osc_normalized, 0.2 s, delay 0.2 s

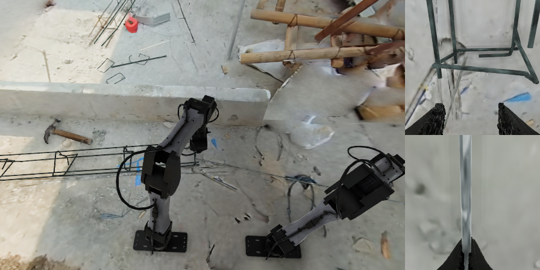R 211 -541 35, -2 -2 -100, -98 19 1, 4. L 345 86 132, 0 4 -100, 99 10 0, 44. Camera -132 36 968, 54 3 -84, 5 -100 -1

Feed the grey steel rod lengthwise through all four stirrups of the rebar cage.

[0.104, 0.101, -0.002, -0.001, -0.002, 0.040, 1.00, 0.000, 0.000, 0.000, 0.000, 0.000, 0.000, 0.06]
